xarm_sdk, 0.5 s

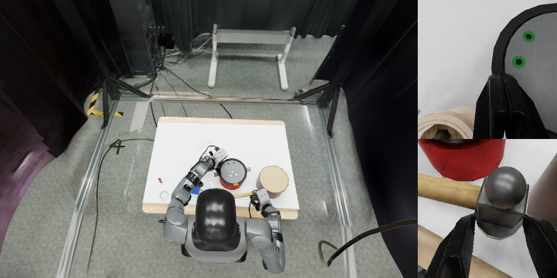R 211 -197 86, 70 34 -62, 44 -90 0, 41. L 376 -36 127, 41 -58 -71, -83 -56 -3, 0. Camera -124 22 1224, 50 1 -87, 2 -100 0
right.set_servo_cartesian([211.1, -197.3, 85.7, -179.9, -51.5, 25.9])
right.set_gripper_position(430)
left.set_servo_cartesian([375.8, -36.2, 126.9, -177.7, -45.1, -57.8])
left.set_gripper_position(0)

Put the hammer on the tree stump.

right.set_servo_cartesian([185.7, -217.8, 132.3, -179.3, -52.0, 7.5])
right.set_gripper_position(0)
left.set_servo_cartesian([368.3, -31.1, 112.3, -179.6, -42.8, -55.5])
